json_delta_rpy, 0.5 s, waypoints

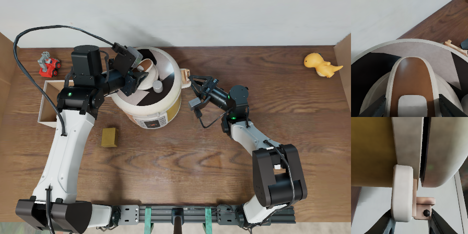R 483 -54 205, 61 79 -4, 4 3 100, 30. L 472 117 297, 59 -59 -55, -71 -71 1, 43. Camera 156 0 858, 27 1 -96, 0 -100 -1

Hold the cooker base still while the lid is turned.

{"right": {"position": {"x": 3.8, "y": 2.0, "z": 2.6}, "rotation": {"roll": 0.1, "pitch": 0.0, "yaw": 0.0}, "grip": 0.00}, "left": {"position": {"x": 1.9, "y": 1.2, "z": -8.7}, "rotation": {"roll": 0.4, "pitch": 1.3, "yaw": 1.1}, "grip": 0.00}}
